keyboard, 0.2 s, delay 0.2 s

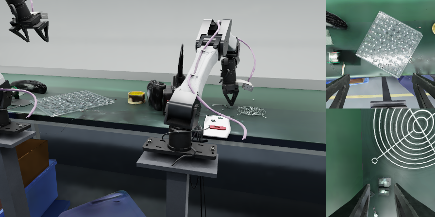R 307 308 1016, 16 99 0, -18 3 -98, 34. L -524 37 1013, 13 89 44, 97 -2 -26, 90. Camera 337, 0 32 95, 100 0 0

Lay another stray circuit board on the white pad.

R> a1 f4 s1
